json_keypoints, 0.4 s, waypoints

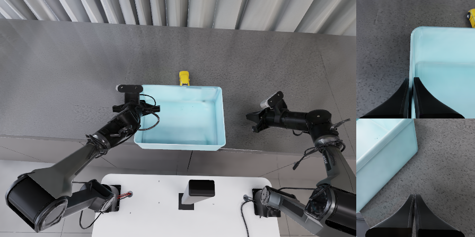R 284 -229 85, 41 59 -70, 65 -72 -23, 0. L 322 185 92, 67 2 -74, 3 -100 1, 5. Camera -36 33 751, 42 1 -91, 2 -100 0
{"right": {"points": [235.7, -300.3, 168.4, 277.9, -221.9, 87.3, 291.0, -236.4, 82.6]}, "left": {"points": [241.4, 183.4, 181.0, 322.3, 172.9, 92.1, 321.5, 197.5, 91.9]}}

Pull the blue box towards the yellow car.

{"right": {"points": [235.9, -298.9, 169.5, 277.2, -221.1, 87.4, 290.2, -235.6, 82.7]}, "left": {"points": [240.9, 182.8, 181.3, 322.1, 153.8, 92.7, 320.8, 213.3, 92.0]}}
